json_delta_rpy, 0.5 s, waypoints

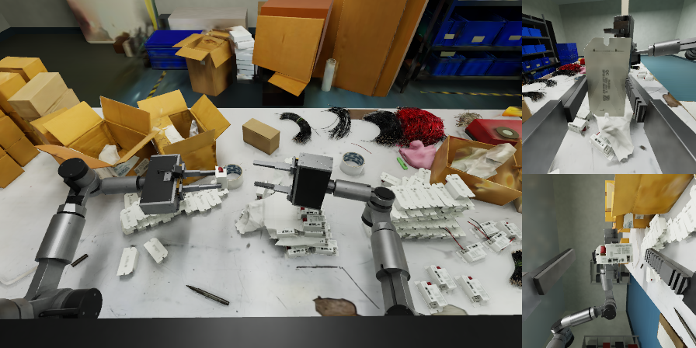R 574 5 235, 24 97 0, 1 -1 -100, 76. L 568 116 223, 10 -99 -4, -99 -10 -3, 37. Base. Head 0 48. Camera 144 1 716, 67 0 -74, -1 -100 0

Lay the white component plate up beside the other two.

{"right": {"position": {"x": -14.9, "y": -62.6, "z": -0.8}, "rotation": {"roll": -0.1, "pitch": 0.0, "yaw": 0.0}}, "left": {"position": {"x": -67.3, "y": 82.4, "z": -43.8}, "rotation": {"roll": 33.8, "pitch": -10.6, "yaw": -23.9}, "grip": 0.00}}
